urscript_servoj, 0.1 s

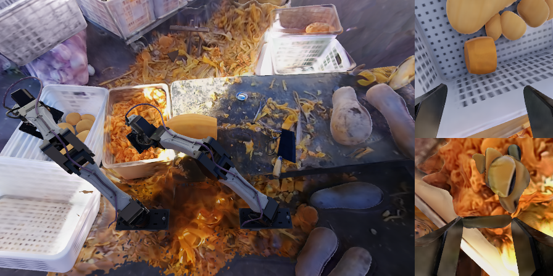R joints 58 148 125 -22 -2 11, 335 297 276, 35 61 -70, 77 -62 -16, 54. L joints 47 137 129 -47 -10 -23, 379 684 355, 25 53 -81, 94 -32 9, 87. Camera -148 -10 1193, 49 -1 -87, -1 -100 0
servoj([1.0078, 2.5830, 2.1875, -0.3892, -0.0309, 0.1940]) # right
rq_move(98) # right
servoj([0.8256, 2.3877, 2.2429, -0.8203, -0.1746, -0.3993]) # left
rq_move(1) # left

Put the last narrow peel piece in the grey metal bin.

servoj([0.9975, 2.6976, 2.3246, -0.2880, -0.0250, 0.1978]) # right
rq_move(116) # right
rq_move(0) # left
